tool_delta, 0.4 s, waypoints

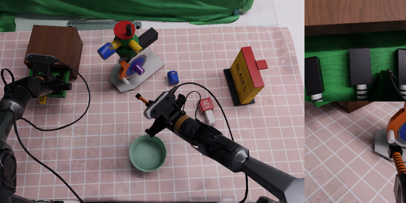R 4 746 285, -59 55 59, 68 -6 73, 8. L -309 834 407, 8 84 54, 99 0 -14, 21. Camera 912, 1 93 37, 100 -1 0

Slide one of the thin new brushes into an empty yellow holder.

R452452478509475494492 L503502503499500501499
